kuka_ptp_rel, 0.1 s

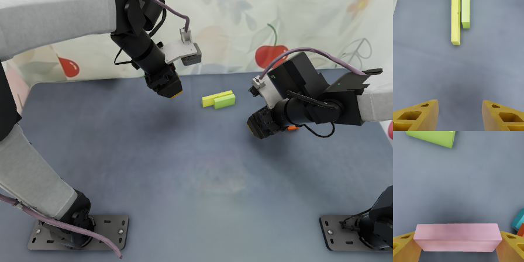R joints 41 81 40 -18 11 3, 266 -115 58, 51 20 -84, 54 -83 13, 61. L joints -23 96 74 -50 20 45, 320 116 123, 15 -42 -90, -95 -32 -1, 37. Camera -100 59 542, 56 0 -83, 0 -100 0

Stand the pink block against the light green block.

R: PTP_REL {A1 2.44, A2 2.04, A3 -2.42, A4 10.21, A5 3.86, A6 2.37}
R: GRIP(34.4)
L: PTP_REL {A1 1.23, A2 -1.11, A3 0.57, A4 -3.12, A5 0.25, A6 1.54}
L: GRIP(37.5)
